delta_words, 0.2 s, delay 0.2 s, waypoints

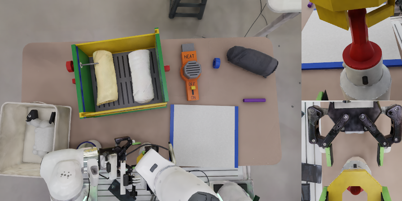R -23 631 -175, -34 94 -1, -3 0 100, 57. L -46 740 -177, 93 36 2, 2 0 -100, 86. Camera 845, -1 100 6, 100 1 0

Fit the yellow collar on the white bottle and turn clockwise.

R down 8 tipaway 0 close 40 L right 12 down 4 away 2 tipaway 0 open 1
